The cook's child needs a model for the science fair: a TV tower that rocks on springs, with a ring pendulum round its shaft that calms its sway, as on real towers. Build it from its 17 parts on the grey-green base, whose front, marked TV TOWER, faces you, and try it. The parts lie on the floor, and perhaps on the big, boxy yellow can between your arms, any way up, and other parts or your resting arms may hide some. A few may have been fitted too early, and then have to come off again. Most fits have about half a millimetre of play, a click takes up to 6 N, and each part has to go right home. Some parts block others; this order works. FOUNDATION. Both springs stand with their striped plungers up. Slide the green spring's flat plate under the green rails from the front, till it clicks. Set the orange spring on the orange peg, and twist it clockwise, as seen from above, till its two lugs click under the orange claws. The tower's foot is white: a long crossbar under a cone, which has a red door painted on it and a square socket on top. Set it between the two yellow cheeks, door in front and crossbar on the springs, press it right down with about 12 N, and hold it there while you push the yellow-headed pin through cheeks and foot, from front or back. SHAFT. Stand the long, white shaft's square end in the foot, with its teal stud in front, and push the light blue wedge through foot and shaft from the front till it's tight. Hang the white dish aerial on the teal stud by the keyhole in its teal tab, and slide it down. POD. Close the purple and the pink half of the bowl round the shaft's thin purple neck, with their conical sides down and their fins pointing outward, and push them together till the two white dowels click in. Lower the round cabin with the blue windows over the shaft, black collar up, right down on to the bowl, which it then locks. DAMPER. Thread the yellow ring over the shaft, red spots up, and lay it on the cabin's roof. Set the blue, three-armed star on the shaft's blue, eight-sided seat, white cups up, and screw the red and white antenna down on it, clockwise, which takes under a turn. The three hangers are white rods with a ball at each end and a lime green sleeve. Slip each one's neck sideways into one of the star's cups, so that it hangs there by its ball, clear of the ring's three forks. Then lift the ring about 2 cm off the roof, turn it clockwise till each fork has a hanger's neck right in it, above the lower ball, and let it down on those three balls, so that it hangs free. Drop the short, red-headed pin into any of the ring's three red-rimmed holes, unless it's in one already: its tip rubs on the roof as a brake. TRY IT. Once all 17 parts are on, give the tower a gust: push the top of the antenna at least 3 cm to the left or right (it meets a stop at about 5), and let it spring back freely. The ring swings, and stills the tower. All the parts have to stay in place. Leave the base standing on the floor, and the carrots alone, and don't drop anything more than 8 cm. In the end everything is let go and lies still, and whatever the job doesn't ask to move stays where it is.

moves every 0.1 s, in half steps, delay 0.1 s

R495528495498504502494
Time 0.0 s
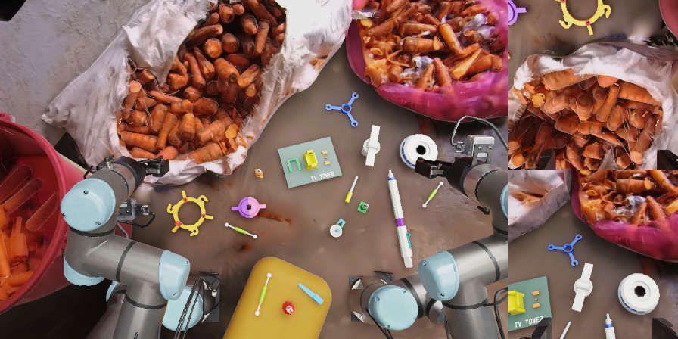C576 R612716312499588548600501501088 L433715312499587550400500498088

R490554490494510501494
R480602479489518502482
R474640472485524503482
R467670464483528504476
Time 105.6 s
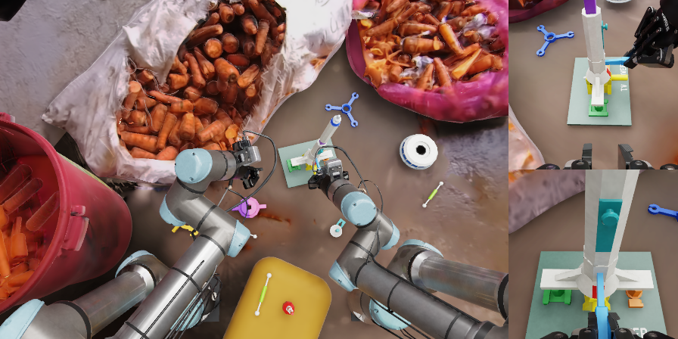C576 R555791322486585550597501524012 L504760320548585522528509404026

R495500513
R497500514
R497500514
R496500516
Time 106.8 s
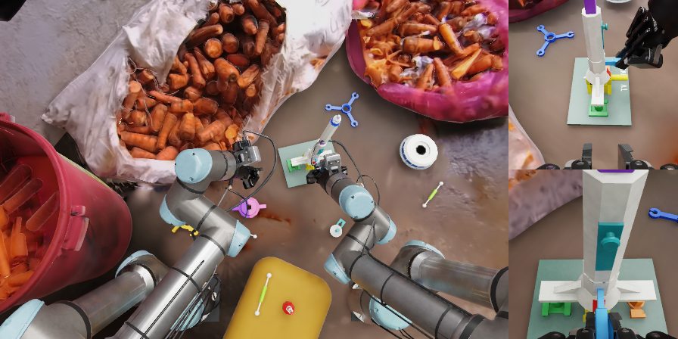C576 R554791326487586550597502523022 L504760320548585522528509404026

R507504467510498502500
R511504453516498504500
R514506446518498504500
R512504456514498503480
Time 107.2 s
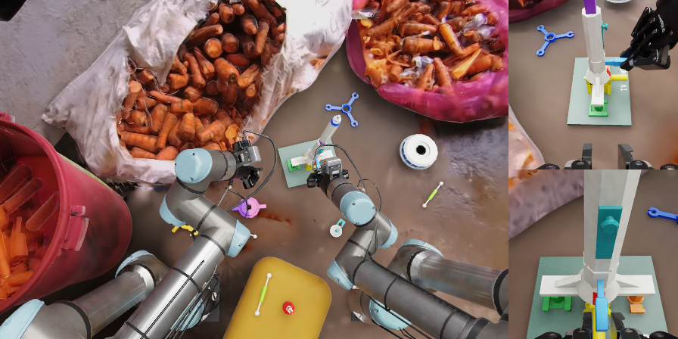C576 R555791322486583553597502524020 L504760320548585522528509404026

R509504469509500504480
R506502483506500501480
R502500490
R501500494502500500491
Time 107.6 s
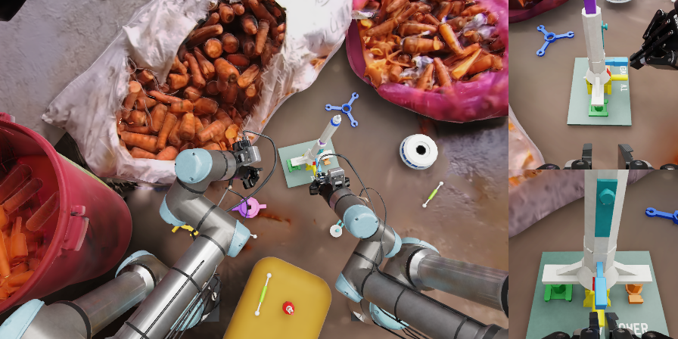C576 R556791319485581556597502524000 L504760320548585522528509404026

hold
hold
hold
hold
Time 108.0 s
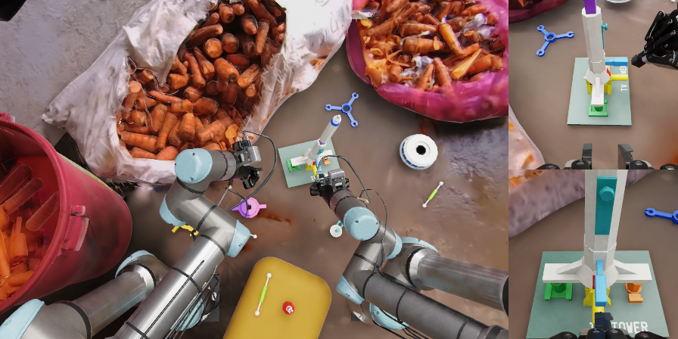C576 R556791318485581557597502524000 L504760320548585522528509404026

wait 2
R499500506
R498500510
R497500514
R496500516
R496500518
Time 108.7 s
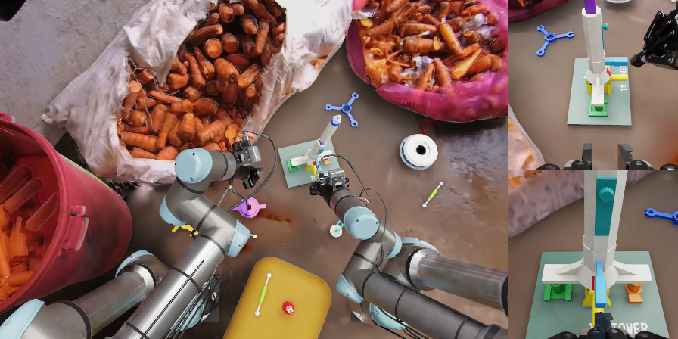C576 R556792319485581557597502524000 L504760320548585522528509404026

R494498517
R494498517
R494498517
R496498518
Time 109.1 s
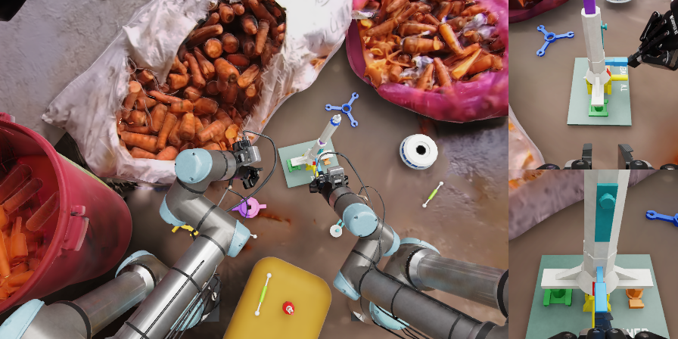C576 R555792321484581557597502524000 L504760320548585522528509404026

R496498518
R498500516
R496502518
R497502514
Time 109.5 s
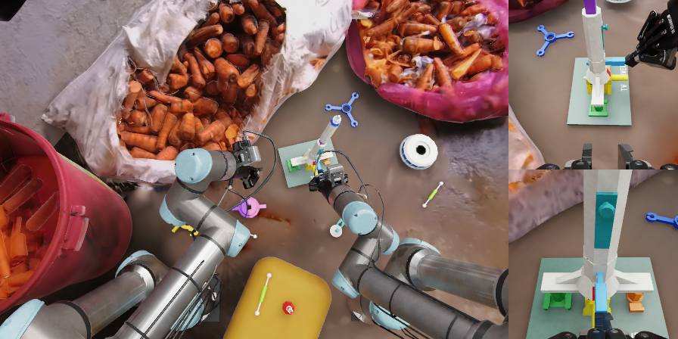C576 R555791322485581557597502524000 L504760320548585522528509404026

R498502510
R499500506
R499500504
R503500488
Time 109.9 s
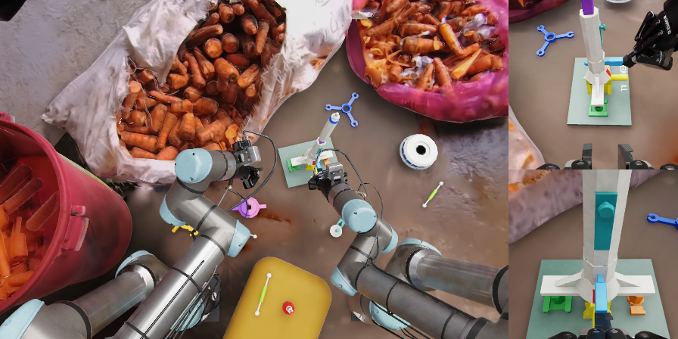C576 R555791323484581557597502524000 L504760320548585522528509404026

R506500473
R506500475
R505502479
R503502486
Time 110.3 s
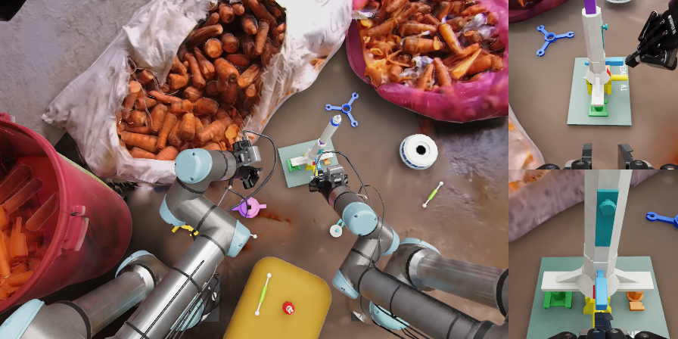C576 R555791320484581557597502524000 L504760320548585522528509404026

R502502492
R501500496
hold
hold
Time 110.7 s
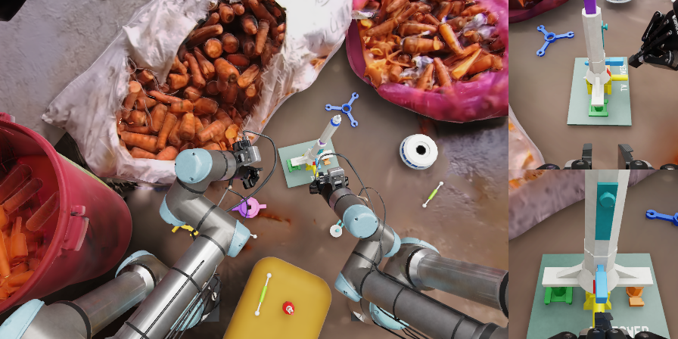C576 R555791319484581557597502524000 L504760320548585522528509404026

hold
hold
hold
R507486477
R514472454498500502500
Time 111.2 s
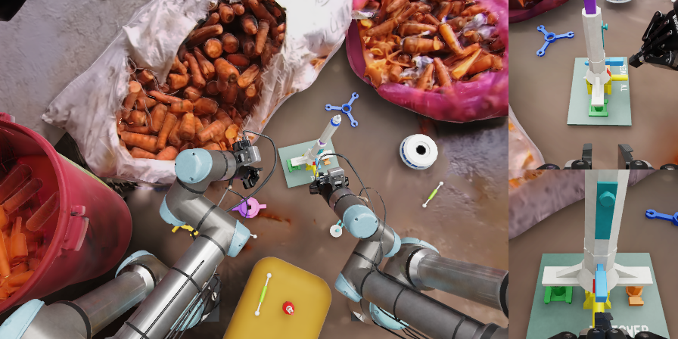C576 R555791319485581557597502524000 L504760320548585522528509404026

R529480425470516508500
R542492405442530513500
R552512397414546519514
R558526398394556523510
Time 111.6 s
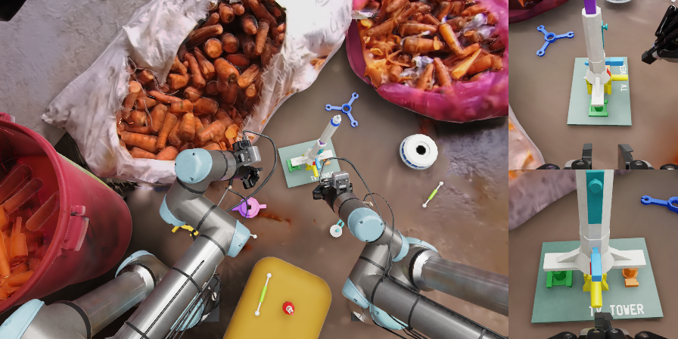C576 R559790310486588545598508516000 L504760320548585522528509404026

R560534399384564525518
R559538401377566528518
R556540404375570529516
R554540406375570529514
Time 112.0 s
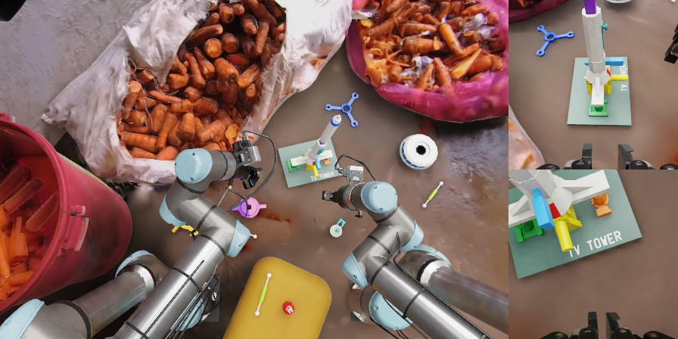C576 R567795298483599503597517484016 L504760320548585522528509404026

R553538409376570530510
R550536413376568530507
R543530428394560525500
R536524440411550523500
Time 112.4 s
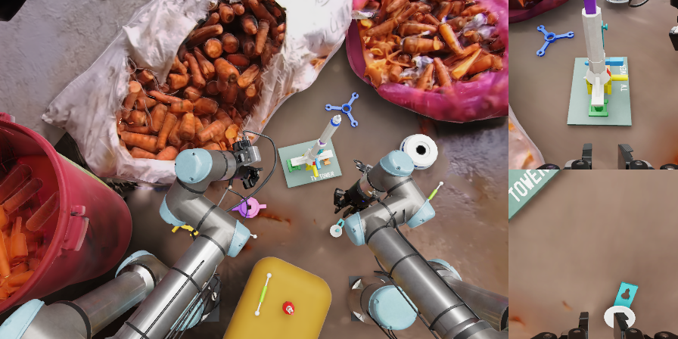C576 R574800286467586461586510450026 L504760320548585522528509404026

R523514462439536515500
R513508478463522510500
R507504489480512506500
R503502497491506502500
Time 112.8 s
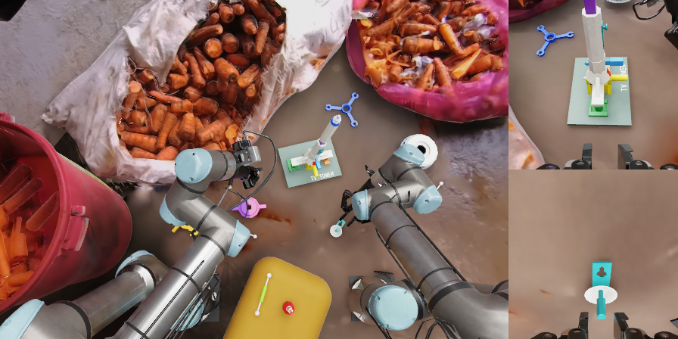C576 R576802282456572447578501437026 L504760320548585522528509404026

hold
hold
hold
hold
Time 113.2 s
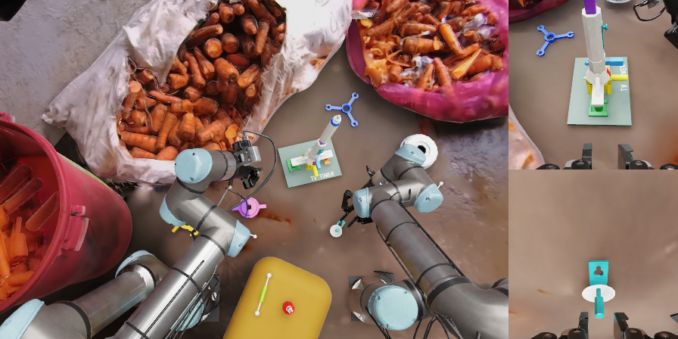C576 R576802282455571446577500436026 L504760320548585522528509404026

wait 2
R490516488500498500500
R479532475500494500500
R470546460500494500500
R465554453500492500500
R467552456
R470546460
